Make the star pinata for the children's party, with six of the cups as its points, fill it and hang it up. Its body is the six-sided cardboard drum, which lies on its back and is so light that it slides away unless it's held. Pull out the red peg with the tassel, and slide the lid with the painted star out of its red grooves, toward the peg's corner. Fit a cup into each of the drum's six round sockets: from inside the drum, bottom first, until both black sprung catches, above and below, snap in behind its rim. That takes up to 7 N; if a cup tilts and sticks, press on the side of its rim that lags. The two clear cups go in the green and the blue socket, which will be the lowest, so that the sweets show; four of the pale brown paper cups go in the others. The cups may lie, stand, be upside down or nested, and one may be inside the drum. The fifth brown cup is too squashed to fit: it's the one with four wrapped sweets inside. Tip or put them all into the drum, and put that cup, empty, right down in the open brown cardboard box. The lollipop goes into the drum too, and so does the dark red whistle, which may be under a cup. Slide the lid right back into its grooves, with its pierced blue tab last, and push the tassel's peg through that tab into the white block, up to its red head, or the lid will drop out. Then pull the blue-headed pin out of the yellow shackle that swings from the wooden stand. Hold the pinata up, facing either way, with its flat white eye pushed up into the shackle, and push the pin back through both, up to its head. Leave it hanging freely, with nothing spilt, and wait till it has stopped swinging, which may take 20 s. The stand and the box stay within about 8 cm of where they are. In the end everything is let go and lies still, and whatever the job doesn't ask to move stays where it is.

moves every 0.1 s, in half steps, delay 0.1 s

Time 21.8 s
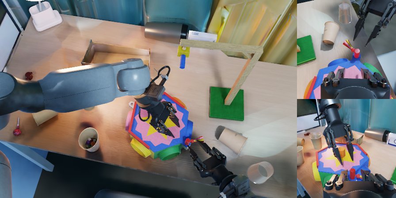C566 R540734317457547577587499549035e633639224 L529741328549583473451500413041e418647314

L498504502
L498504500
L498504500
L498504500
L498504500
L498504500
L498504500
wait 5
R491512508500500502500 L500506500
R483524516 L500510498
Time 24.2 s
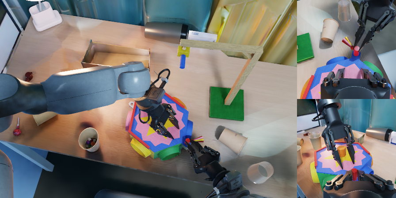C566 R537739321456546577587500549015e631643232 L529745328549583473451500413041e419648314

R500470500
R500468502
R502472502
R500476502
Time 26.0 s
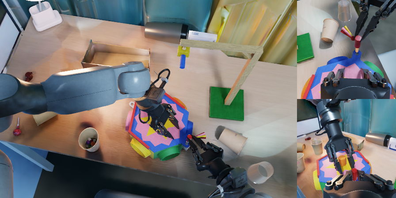C566 R537728321455547576586499551015e633637224 L528744328549583473451500413041e419648314

R550502486504484477490 L483436520502506500500
R534508495505482475490 L464452534502508500500
R516508499505486483490 L463472538502504502500
R516510499503488485490 L457488541500504502500
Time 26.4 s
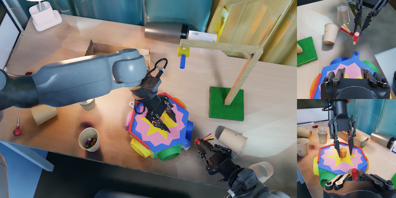C566 R543729318453552571577486562015e634634216 L524734332548583472448500414041e416642314

R513514493502484481490 L452496544500508502500
R516512497502484481490 L440500557503506504500
R510506500502490489490 L464498536
R510508500502490489490 L464498534500504502500
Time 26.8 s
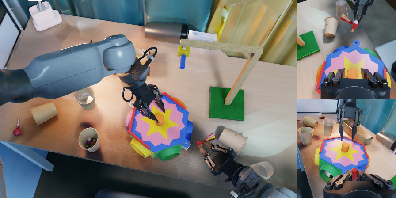C566 R545731317451556567568476569015e634633214 L515733340545584470444500417041e415640314

R511512496503486483490 L453498540500508502500
R515512495504484481490 L442498558503506504500
R510508498502490489490 L464498536
R510510498502490487490 L466498535502502502500
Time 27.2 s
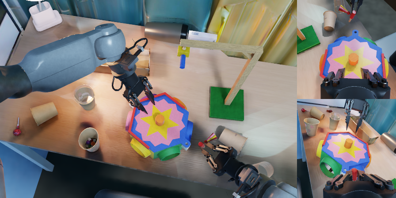C566 R546732316451559564558468575015e634632214 L507733347543585468440500420041e415639314

R509512496503486483490 L453498540500508502500
R511512496502484481490 L441498554503508504500
R510508498502490489490 L465498537
R508506498502488489490 L468512533500502502500
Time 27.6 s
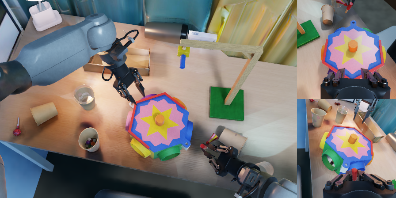C566 R548734315452564560548462579015e634631214 L498733355540585467436500423041e416639315

R509512494503484483490 L458526537500506502500
R514512497504484481490 L449534543e528506507
R511512496502484481490 L461548532e530512506
R511512496502482481490 L474562523
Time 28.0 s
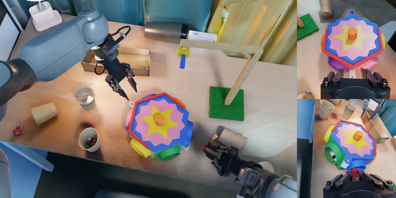C566 R550736314453568556534455583015e634631214 L491738362539586466433501426041e420641315

R510512498504482481490 L481572516
R508508500502490489490 L485546509
R507510495501486485490 L491514506
R511516494503476475490 L499498504
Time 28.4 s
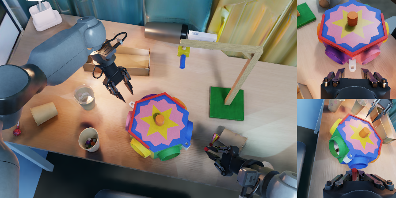C566 R552738313455573552519451585015e634630215 L488749364538586466434500425041e425647316

R513518493505472473490
R513516495505474473490
R515518493505474473490 Le507488505
R511516494505472473490 Le509488504
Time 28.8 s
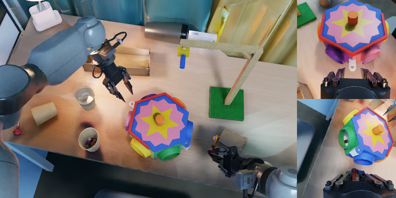C566 R555742312461580547493447585015e634630218 L488749364539586466434500425041e425646316

R511516492505472473490 L496498501
R511516492505474473490
R510518490503474473490
R508518490503472473490
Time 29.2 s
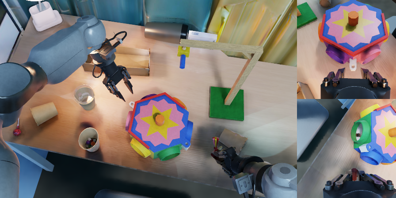C566 R558745310470585543467449579015e634629221 L488748365538586466434500425041e426645316

R511516492505472473490
R511516492505472473490
R510518490505472473490
R510518490504472471490
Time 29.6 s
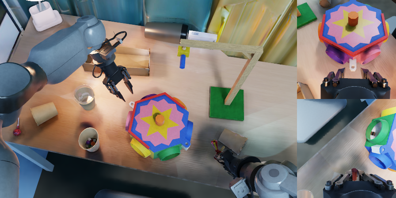C566 R561748309479589541442455568015e633627227 L488748364538586466434500425041e426645316

R508518488502472471490
R506516491503472473490 Le509492502
R509516492503472473490 Le509492504
R510518490503472473490
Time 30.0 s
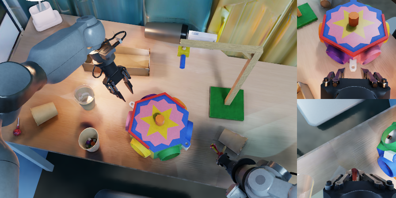C566 R565751307491591540422468554015e632626234 L488748365539586466434500425041e426644316

R510518490503472473490
R510520488503472473490
R510522488504470471490
R509526486502470471490
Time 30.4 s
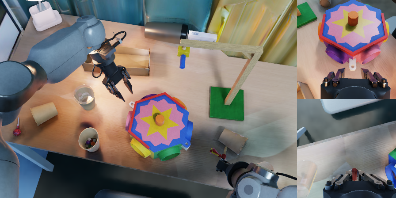C566 R568754306501590543408484537015e629625242 L487748365538586466434500425041e426643317

R503542485500476478490
R502548489501484485490
R506546489500488488490
R504538489498490490490
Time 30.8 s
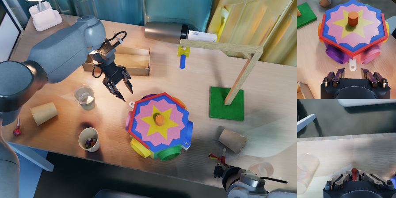C566 R569761305508589546403497523015e625627251 L487748364538586466434500425041e426643317

R501530494499494494490
R499526494
R499522494 Le509494502
R499518496 Le509492502
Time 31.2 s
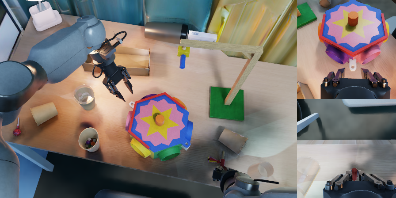C566 R570766304510589545402501520015e623630256 L488748364539586466434500425041e426643317

R498514500 L496502501
R498514500
R498514500
R498514498
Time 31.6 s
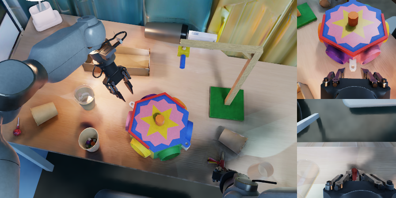C566 R570769304510589545402501520015e622632257 L488748364538586466434500425041e427642317

R498510500
R496506501500498500514e505510493
R496502501500498500514e504508491
R501504496500500500511
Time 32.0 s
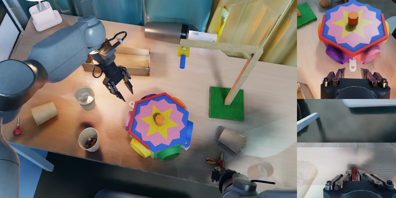C566 R570770304510588546402501520021e622633257 L488748364538586466434500425041e427642317

R501504496
R502504498
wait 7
R493454497
R487410496502498502500
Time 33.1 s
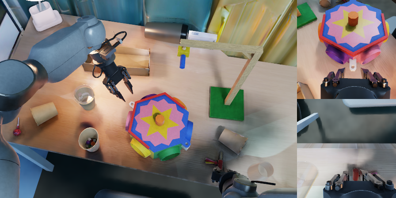C566 R570769304510589545402501520028e622633256 L488748364538586466434500425041e427642317

R463398528513496502510
R450412555520494500510
R429422567525488501515
R423428566527486501510
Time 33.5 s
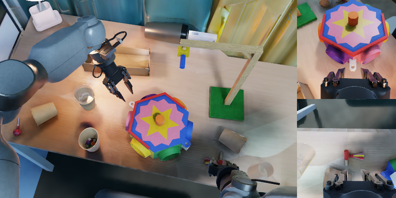C566 R563752310508584554401499516038e623627254 L488748364538586466434500425041e427642317

R429446553520488500512
R432462540514488499508e479516531
R436470537512488500505e483522526
R457484519504494501500
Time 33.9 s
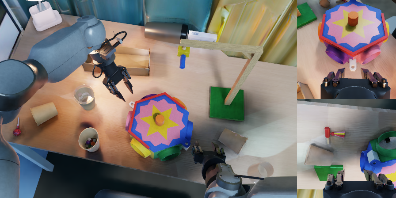C566 R550741321504575566400498508051e619627261 L488748364538586466434500425041e427642317

R455490519502494502500
R444490527504494499500
R431486534504492499500
R451490520502494500500e480520522
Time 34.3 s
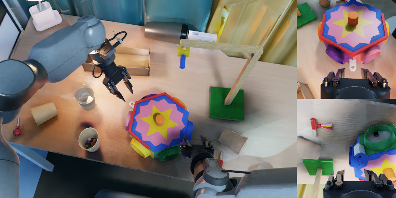C566 R540738326501573568400497504051e614629267 L488748364538586466434500425041e427642317

R453492519500494498505e480522522
R443496523496496499505
R433492531496494499500
R449492522
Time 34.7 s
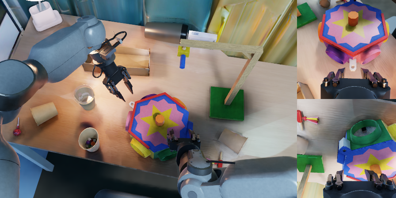C566 R530737331499574567400498501056e609632273 L488748364538586466434500425041e427642317

R461492518498496498500
R464494515
R465490517498496498500
R470494512
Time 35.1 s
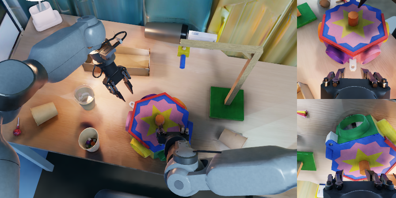C566 R522736334498575566400499498056e603632279 L488748364538586466434500425041e427642317

R476492513498496500500
R482494510
R488494511
R487496507500498498500
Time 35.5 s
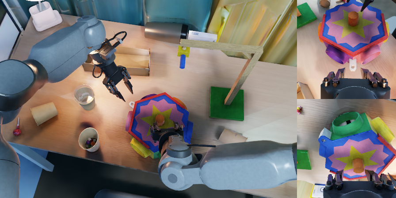C566 R518735336497576564400499496056e600632281 L488748364538586466434500425041e427642317

R489496506
R489494506
R489494506
R491496504498498498500
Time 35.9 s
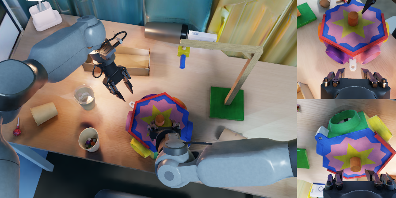C566 R516735337497577564400500496056e599632282 L488748364538586466434500425041e427642317

R494498503
R497496505
hold
hold
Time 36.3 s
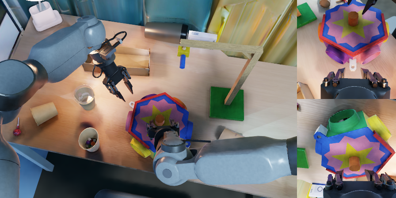C566 R515735338497577563400501495056e598632283 L488748364538586466434500425041e427643317

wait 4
R499518506 L505516495
R496538513502500502500 L511530492
R501550514 L511540486
R502552510 L510540488
R501530506 L508538488
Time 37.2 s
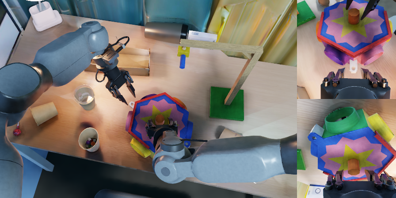C566 R515740341496576564400500495056e596635284 L490754363539586466434500425041e429645317

R502512498 L510538488
R499504496500500500460 L505524493500502500460
R502504498500500500460 L502508498500502500460
R502504498500500500460 L498500502500500500471
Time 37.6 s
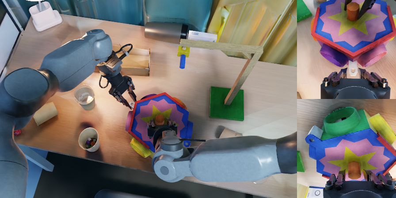C566 R515743342497576564400500495037e595636284 L492760361539586466433500426026e432649316

R502502498500500500471 L498500500500500500479
R501504496500500500471 L498500500500500500479
R501504496500500500471 L498498500500500500479
R510504490
R519504480
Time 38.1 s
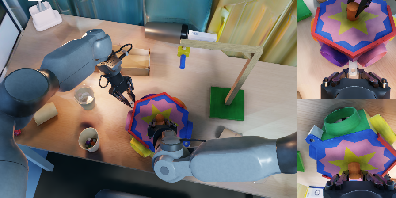C566 R515743342496576565400500495030e596636283 L491760361539586466433500426022e432649316

R540504464
R554504451
R545504459
R545504461
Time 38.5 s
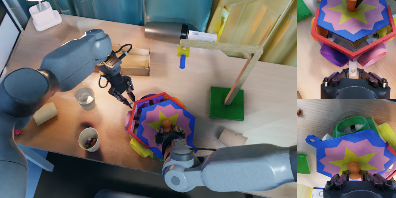C566 R521743336496576565400500494030e602635279 L491760361539586466433500426022e432649316

R552502453
R545504461
R545504461
R554502453
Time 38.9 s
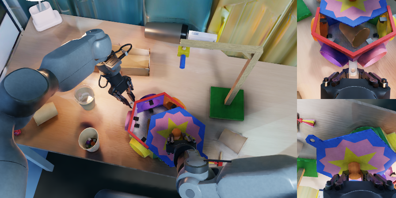C566 R529743328496576565400500494030e609633273 L491760361538586466433500426022e432649316

R545504461
R543482471
R546458477498504500490
R547446481500506502490
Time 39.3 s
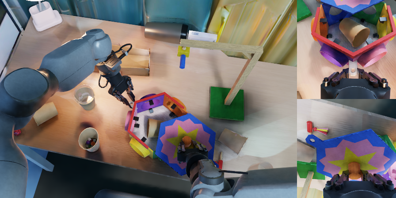C566 R538741321496577564400500494030e616630266 L491760361538586466433500426022e432649316

R555472501501514504490
R569498517497520507490
R574510526497522507490
R577510528499524504490
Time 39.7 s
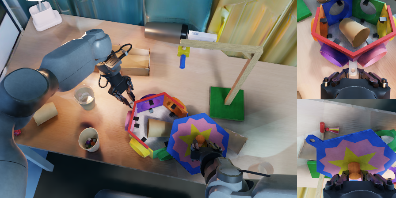C566 R548737322499578563400496503030e622626256 L491760361538586466433500426022e432649316

R576512524496526501490
R574512524496526501490
R572512525498524498490
R573514520495526497490
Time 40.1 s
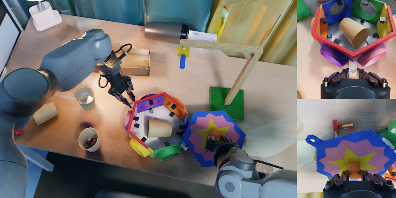C566 R563739327509579560402495520030e625626251 L491760361538586466433500426022e432649316

R570514515495524497490
R569510517497524494490
R574510516495528493490
R562508516497524494490
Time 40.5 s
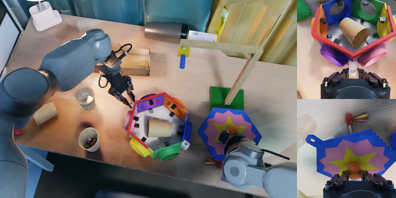C566 R577742330522581554407499538030e625626251 L491760361538586466433500426022e432649316

R561504519499522494490
R568506515497526493490
R565504518497524493490 Le495508497
R563502520499522494490 Le495508497
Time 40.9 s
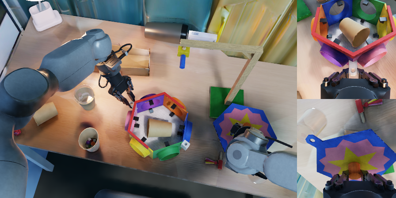C566 R590743333534581547416505553030e624627253 L491760361538586466433500426022e432649316

R569502519501524496490 L501500496
R569500517501524496490 L501502496
R571502517501524496490
R571504519504524497490
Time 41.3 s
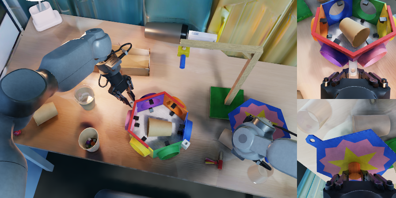C566 R604743337544580541425507566030e624628254 L491759361539586466433501425022e431650316

R572506516506524497490
R572510512506522499490
R571514511506520501490
R575514508508518500490
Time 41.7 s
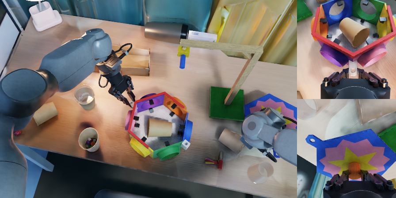C566 R617744341551578537437505577030e623630254 L491760361538586466433500426022e431650316

R559538501506514501490
R542562496504510501490
R529566492502506500490
R515558493
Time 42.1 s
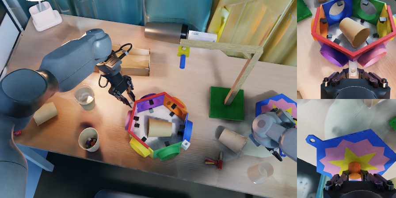C566 R628751343553577537443500582030e623634254 L491760361538586466433500426022e431650316

R503552495
R499544496
R499536496
R499528496
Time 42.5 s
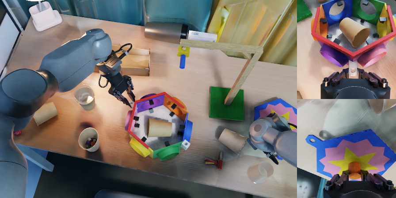C566 R629760343553576536444500583030e621639256 L491760361538586466433500426022e431650316

R499524496
R499520496e499522496
R502516498e501522494
R501514494
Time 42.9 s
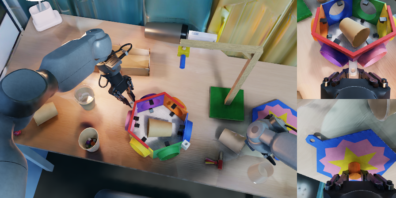C566 R629764343553576537444500583030e620642257 L491760361538586466433500426022e431650316

R505514493
R503514495
R502514498
R500510498
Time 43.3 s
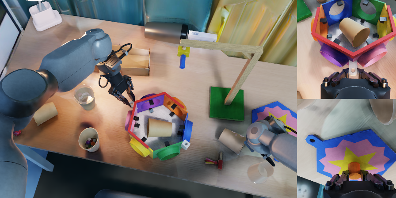C566 R629766342553577536444500583030e620644257 L491760361538586466433500426022e431650316

R502504498500502500521
R502502498500502500521
R501502496500500500518
R499502496500500500505
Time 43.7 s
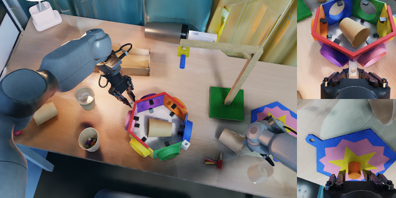C566 R629767343553577536444500583047e620644257 L491760361538586466433500426022e431650316

R499502496
R501502496
R501502496
R501502496
R501502496
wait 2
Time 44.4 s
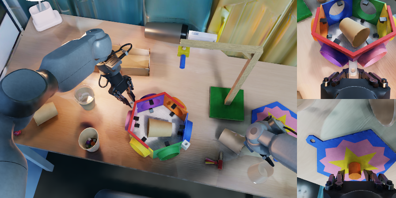C566 R629767342553577536444500583049e620644257 L491760361538586466433500426022e431650316

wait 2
R489474496 L500500500500500500521
R480446492498502502500 L500500500500500500521
R476432494499500504500 L498500500500500500518
R458448496496502513500 L498500500500500500506
R439468491492504520500
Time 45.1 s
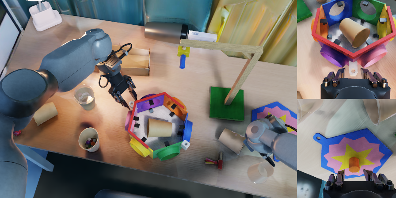C566 R625759340552579534445500583049e622640255 L491760361539586466433500426041e431650316

R433476493492504520500
R436478494492504520494 L489474508
R433482491492504522494 L481446518
R434480495492506522495 L479428527
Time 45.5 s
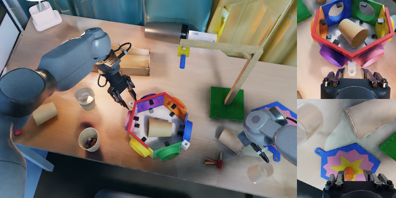C566 R611755337540588526448498585046e623637254 L490757362538586465433500426042e430649316

R458486496494504513500 L491454516
R455484501494502513500 L508484509510510500500
R437486490491504518500 L520498506516518501500
R430482495492504520500 L522496506516520501500
